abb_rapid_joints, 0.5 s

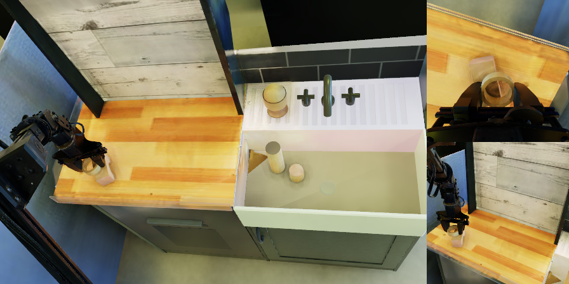R joints 38 33 5 2 49 18, 297 231 136, 1 2 -100, -31 95 2, 39. Camera 7 -250 803, 44 29 -85, 16 -96 -24
MoveAbsJ [37.7,33.2,5.1,2.2,49.0,17.9], vmax, fine, tool0;
g_MoveTo 39.3;

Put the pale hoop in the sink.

MoveAbsJ [37.7,28.9,4.8,2.2,54.3,17.6], vmax, fine, tool0;
g_MoveTo 0.0;
